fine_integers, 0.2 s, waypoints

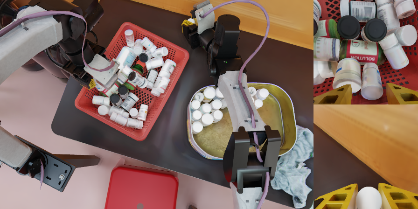R 594 93 44, 52 75 -40, 82 -57 -2, 22. L 291 249 95, -16 -28 -94, -98 15 12, 37. Camera 164 8 768, 19 8 -98, 44 -90 1
59369,9254,4390,-20201,-10411,-13032,2210,29101,24917,9534,18592,-21236,1556,3691

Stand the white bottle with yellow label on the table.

59287,9244,3598,-20210,-10419,-12986,1809,28817,25357,8759,18686,-21228,1148,3644
